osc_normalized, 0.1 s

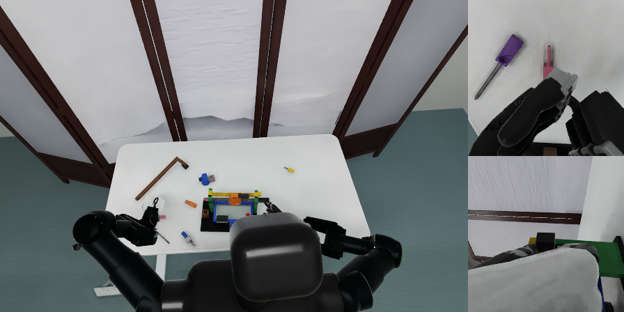R 405 -103 110, 89 44 15, 14 6 -99, 22, tips -18 141 185, -14 179 189, -25 143 149, -46 148 144, -68 151 138. L 393 354 41, -4 -15 -99, 100 -3 -3, 24, tips 44 119 189, 45 183 194, 49 130 148, 69 134 140, 89 138 129. Camera -104 41 1182, 57 -2 -82, -4 -100 -1

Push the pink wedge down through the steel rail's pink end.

[0.000, 0.000, 0.000, 0.000, 0.000, 0.000, 1.00, 0.000, 0.000, 0.000, 0.000, 0.000, 0.000, 0.000, 0.000, 0.000, 0.000, 0.000, 0.000, 0.000, 0.000, 0.000, -0.003, -0.005, -0.043, 0.000, 0.000, 0.000, 0.38, 0.000, 0.000, 0.000, 0.000, 0.000, 0.000, 0.000, 0.000, 0.000, 0.000, 0.000, 0.000, 0.000, 0.000, 0.000]
